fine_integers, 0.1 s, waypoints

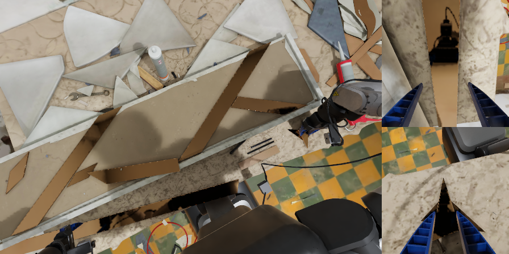R 92 -532 19, -39 17 -91, 39 92 0, 36. L 206 551 56, -1 0 -100, -97 25 1, 79. Camera 313 -40 795, 9 -5 -100, -49 -87 0
9201,-53240,1929,-5332,-26619,-1240,3636,20554,55062,5559,19193,-24817,-50,7925

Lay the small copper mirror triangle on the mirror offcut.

9201,-53240,1929,-5485,-26613,-1309,5130,20521,55086,5553,19193,-24807,-66,8018
